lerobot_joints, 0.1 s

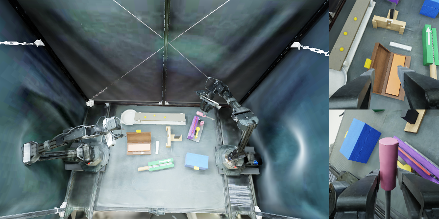R joints -76 20 -2 41 112 -86, 270 -263 205, -71 42 -56, 70 38 -60, 22. L joints 20 -50 40 1 50 -1, 93 226 301, 26 -71 -65, -94 -34 -1, 30. Camera -218 -1 1239, 44 -1 -90, 2 -100 2
{"right_j1.pos": -75.9, "right_j2.pos": 19.8, "right_j3.pos": -1.9, "right_j4.pos": 40.6, "right_j5.pos": 111.9, "right_j6.pos": -85.7, "right_grip.pos": 35, "left_j1.pos": 19.5, "left_j2.pos": -49.8, "left_j3.pos": 40.1, "left_j4.pos": 1.2, "left_j5.pos": 50.1, "left_j6.pos": -0.8, "left_grip.pos": 48}

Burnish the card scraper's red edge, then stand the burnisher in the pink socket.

{"right_j1.pos": -79.5, "right_j2.pos": 19.6, "right_j3.pos": 3.2, "right_j4.pos": 47.0, "right_j5.pos": 113.6, "right_j6.pos": -95.5, "right_grip.pos": 0, "left_j1.pos": 19.5, "left_j2.pos": -49.8, "left_j3.pos": 40.1, "left_j4.pos": 1.2, "left_j5.pos": 50.1, "left_j6.pos": -0.8, "left_grip.pos": 47}
